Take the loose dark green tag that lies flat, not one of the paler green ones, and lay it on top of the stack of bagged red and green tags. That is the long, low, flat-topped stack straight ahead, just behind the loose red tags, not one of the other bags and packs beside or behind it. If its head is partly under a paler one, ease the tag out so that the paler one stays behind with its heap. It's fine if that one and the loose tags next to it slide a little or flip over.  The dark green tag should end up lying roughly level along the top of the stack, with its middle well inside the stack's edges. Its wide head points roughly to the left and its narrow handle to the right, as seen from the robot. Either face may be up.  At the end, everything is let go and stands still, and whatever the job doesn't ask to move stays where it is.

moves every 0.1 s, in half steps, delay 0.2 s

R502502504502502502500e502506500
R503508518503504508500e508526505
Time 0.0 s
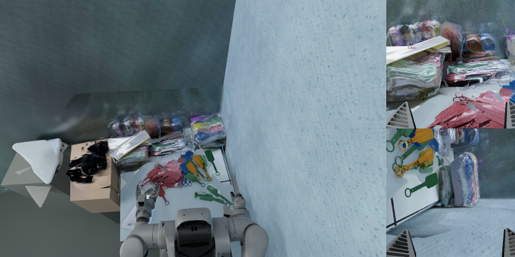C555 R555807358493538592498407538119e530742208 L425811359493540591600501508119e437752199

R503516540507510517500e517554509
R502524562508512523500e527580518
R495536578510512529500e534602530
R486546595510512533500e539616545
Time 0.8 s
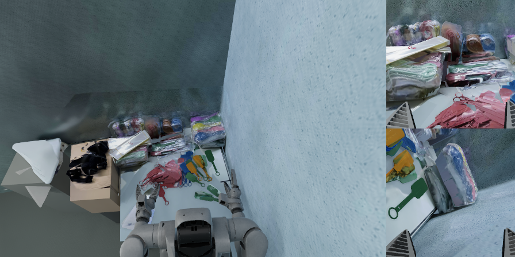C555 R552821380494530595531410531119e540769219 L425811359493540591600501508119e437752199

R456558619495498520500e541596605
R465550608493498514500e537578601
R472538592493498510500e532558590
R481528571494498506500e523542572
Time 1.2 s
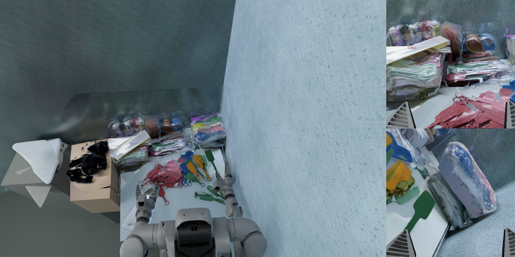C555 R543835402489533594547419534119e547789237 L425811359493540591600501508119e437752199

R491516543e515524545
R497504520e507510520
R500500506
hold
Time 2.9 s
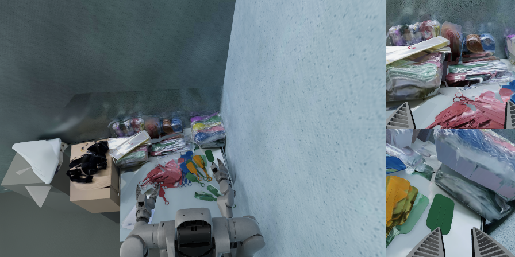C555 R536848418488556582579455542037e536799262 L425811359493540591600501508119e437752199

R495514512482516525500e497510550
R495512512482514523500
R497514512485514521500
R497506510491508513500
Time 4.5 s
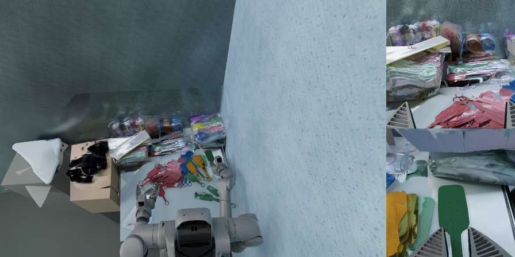C555 R533857421481571567596500528029e531801284 L425811359493540591600501508119e437752199

R502510502e512504499
R506510500
R502510500
R500508502
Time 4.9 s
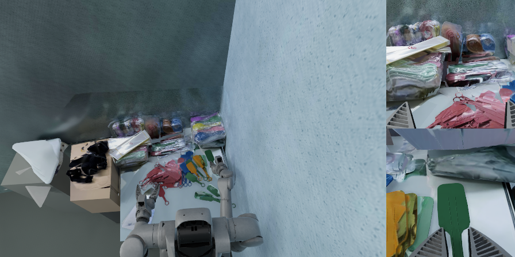C555 R532859421480572567596501527029e531801285 L425811359493540591600501508119e437752199

R502510500
R502510500
R504506498
R504504498e508502497
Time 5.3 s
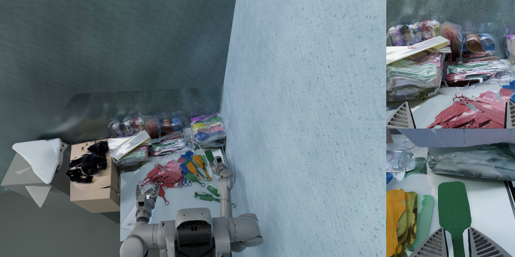C555 R532860422480572567596501528029e531801285 L425811359493540591600501508119e437752199

R504502500
R506502498
hold
hold
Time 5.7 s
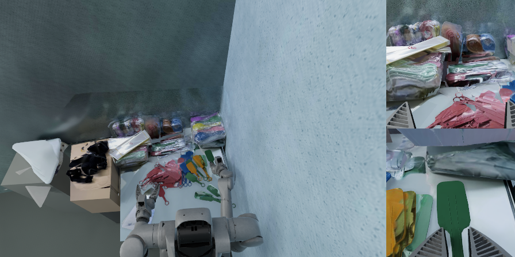C555 R532861422480572567596501527029e532801285 L425811359493540591600501508119e437752199

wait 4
R498502500500498498500
R498504500502496496500
R502506496
R502506494
hold
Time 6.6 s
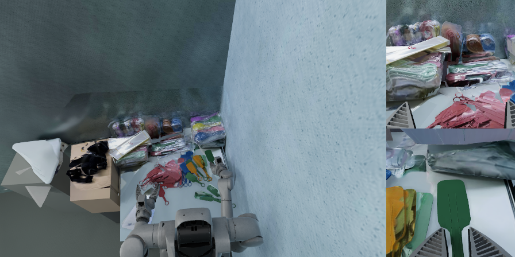C555 R532861421480572567596500528029e533801284 L425811359493540591600501508119e437752199

R502502498
R502504496
R504504496e514504497
R500500500
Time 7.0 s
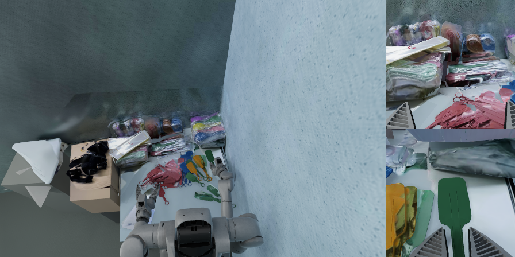C555 R532862421480571567596499529029e533801283 L425811359493540591600501508119e437752199

hold
hold
hold
R500502498500500500496
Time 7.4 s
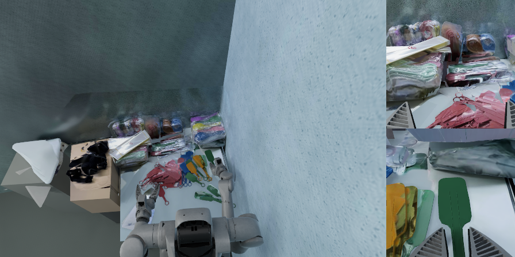C555 R532862420480571567596499529029e534802282 L425811359493540591600501508119e437752199

R502504496
R503504492500500500489
R507506490500500500491
R506506494500500500479
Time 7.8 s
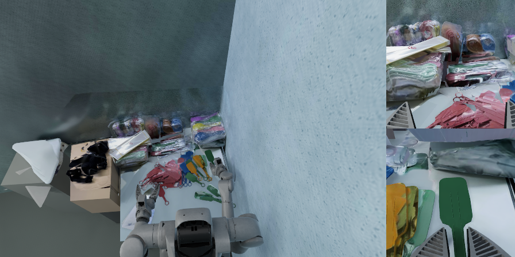C555 R532862420480571567596500529024e534802282 L425811359493540591600501508119e437752199

R506506496500502500484
R510504499500502500491
R510504499500502500491
R510504499500500498491
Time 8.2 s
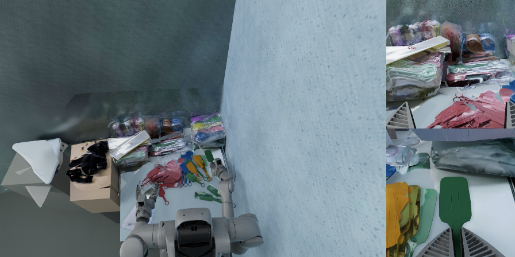C555 R531862420479571567596500529009e534802281 L425811359493540591600501508119e437752199

R508490499
R506476498
R492452495502498502492
R488436493506494502491
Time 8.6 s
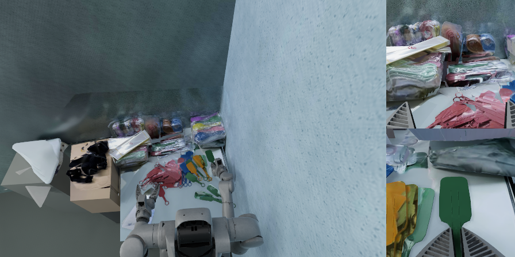C555 R533861419480571567596499529009e535802281 L425811359493540591600501508119e437752199

R483420485508492503492
R480416473508490503492
R474414468510488503491
R472418464510486503491
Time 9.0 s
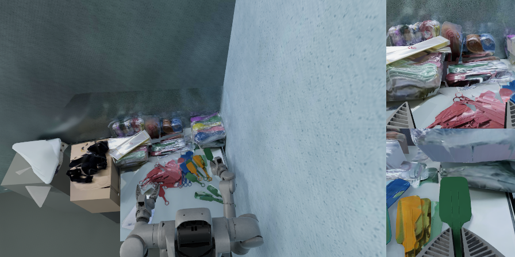C555 R529848417475569569594501533009e538803280 L425811359493540591600501508119e437752199

R476434468510488503492e504498474
R482448475508490503492e492496475
R483470485504494502491
R492486495
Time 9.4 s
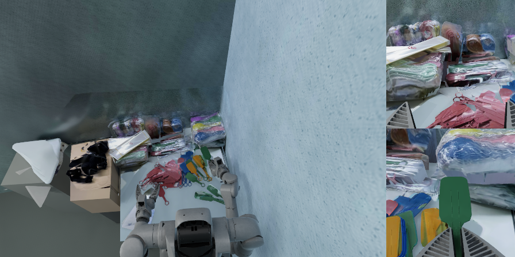C555 R524834410469564570591500541009e541803275 L425811359493540591600501508119e437752199

hold
hold
hold
R496498506502498500491e498500500
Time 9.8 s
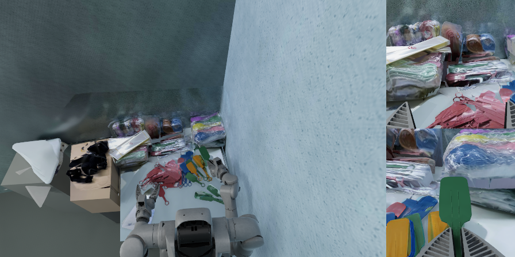C555 R523831409467563570591500542009e540803274 L425811359493540591600501508119e437752199

R477500516504494498491e497500510
R452502535506486496492e496502524
R426500551508478497491e495502542
R405498564512472495491e496502556
R387496569515468493491e496500564
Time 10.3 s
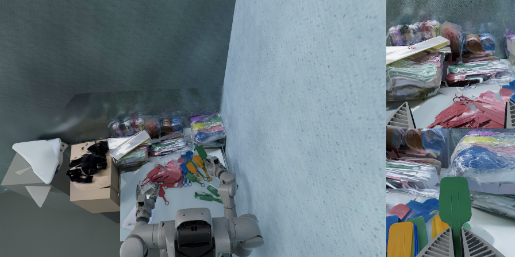C555 R516832413464562569588498548009e540803277 L425811359493540591600501508119e437752199

R377496574515466491492e497498574
R371494573517462491491e496494584
R369494571519460489491e496488588
R367496565519458487492e496484590
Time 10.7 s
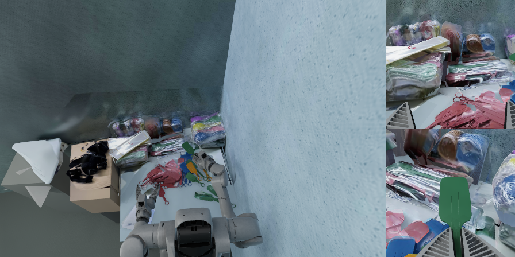C555 R493833425451559564574489566009e539803290 L425811359493540591600501508119e437752199

R374498560519460487491e496478592
R386498554519462487492e498474590
R403502548519462485491e498470588
R421502545517466485491e498466584
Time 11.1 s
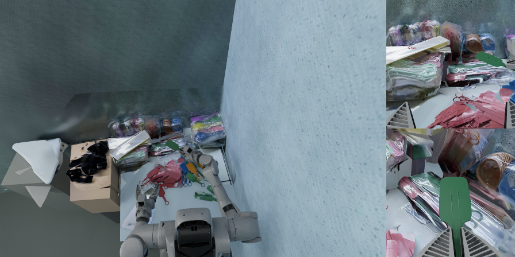C555 R467835435439557555551476582009e538799306 L425811359493540591600501508119e437752199

R437504540515470487492e499464578
R455504539515472487492e499462570
R471502536513476489491e500464562
R480500531511482491492e500466552
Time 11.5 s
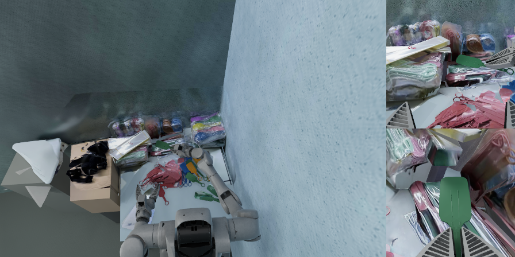C555 R451838442433558546528463589009e538793321 L425811359493540591600501508119e437752199

R488498525509486493492e501472542
R497496522506490494492e500478532
R499494516504494496492e499484520
R496494506e499492510
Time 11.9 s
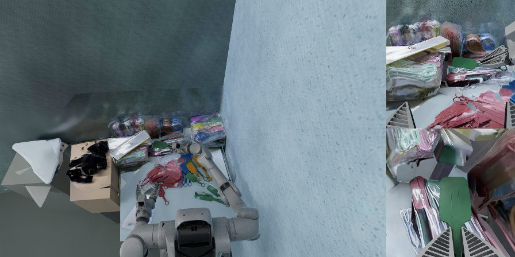C555 R448840447432560541515456589009e538788330 L425811359493540591600501508119e437752199

R496494502
R496494500
R496496500
R496496500
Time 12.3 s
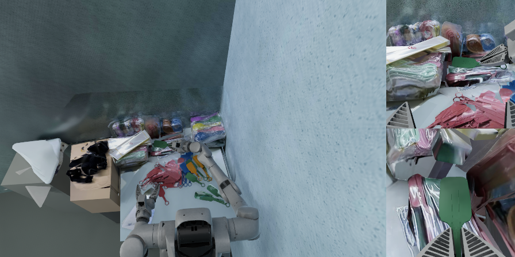C555 R447840448432561540512455589009e538786333 L425811359493540591600501508119e437752199

R496496500
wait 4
R500502502498494502492
R500506504496490502492
R504504506496488500492
R502502506496490500492
